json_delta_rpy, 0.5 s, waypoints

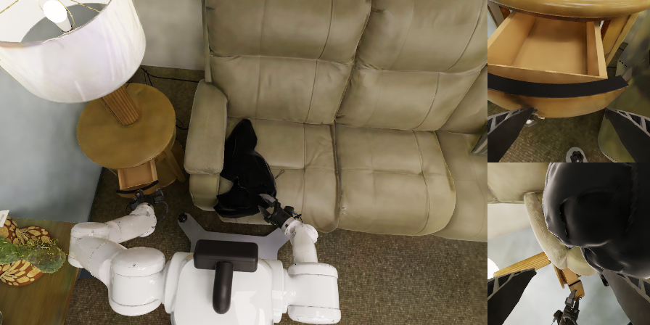R 346 -101 -9, 63 73 -28, -43 2 -90, 86. L 365 430 -58, 67 23 -71, 40 -91 8, 86. Camera 18 -29 1310, 37 1 -93, 7 -100 2

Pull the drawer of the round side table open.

{"left": {"position": {"x": -20.3, "y": -7.5, "z": -0.9}, "rotation": {"roll": -0.5, "pitch": 0.8, "yaw": -0.6}}}
